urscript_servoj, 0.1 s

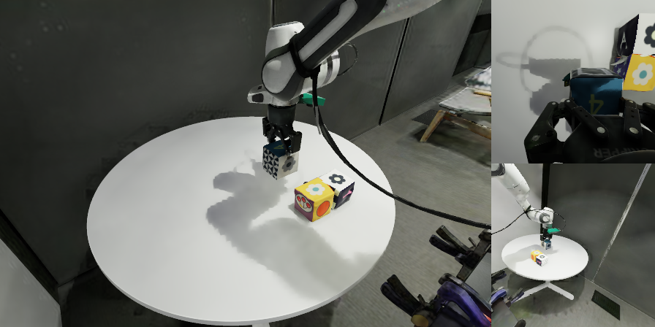R joints 13 38 -6 -95 6 134 -82, 680 89 137, 1 -1 -100, -100 3 -1, 70. Camera 197 529 549, 69 -45 -56, -57 -82 -5
servoj([0.2276, 0.6679, -0.1099, -1.6609, 0.0976, 2.3317, -1.4359])
rq_move(51)

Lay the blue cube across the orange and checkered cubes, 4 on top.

servoj([0.2205, 0.4748, -0.1155, -1.8725, 0.0932, 2.3371, -1.4840])
rq_move(166)
